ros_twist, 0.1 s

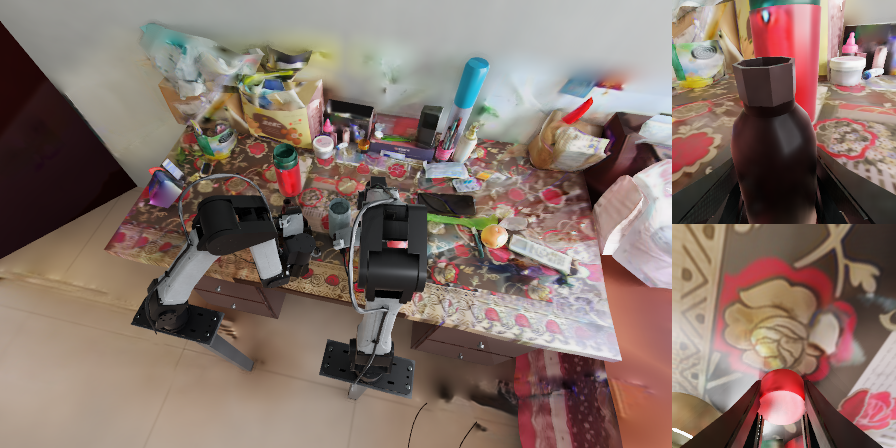R 292 -191 15, -1 0 -100, 94 34 -1, 28. L 348 56 41, 91 42 -7, 42 -91 -3, 42. Camera -123 -194 809, 52 12 -85, 23 -97 0

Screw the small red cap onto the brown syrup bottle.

right_twist: {linear: {x: 0.011, y: 0.002, z: 0.015}, angular: {x: 0.01, y: -0.03, z: 0.02}}
right_gripper: {position: 0.000}
left_twist: {linear: {x: 0.000, y: 0.000, z: 0.000}, angular: {x: 0.00, y: 0.00, z: 0.00}}
left_gripper: {position: 0.000}
